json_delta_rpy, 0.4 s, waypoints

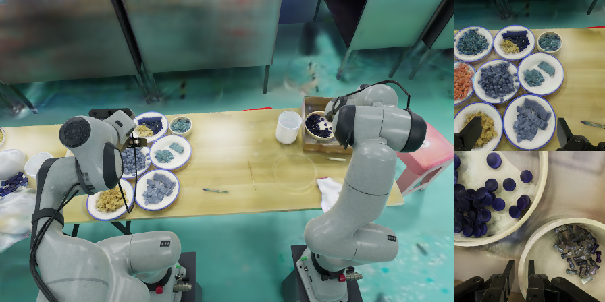R 560 -551 46, 0 -4 -100, 8 -100 4, 19. L 349 361 409, 50 1 -87, -2 -100 -2, 87. Camera -200 35 1171, 55 -1 -84, -6 -100 -3

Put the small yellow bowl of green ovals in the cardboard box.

{"right": {"position": {"x": 0.5, "y": 4.6, "z": 34.5}, "rotation": {"roll": -0.4, "pitch": 0.2, "yaw": 0.1}, "grip": 0.21}, "left": {"position": {"x": 0.0, "y": 0.0, "z": 0.1}}}
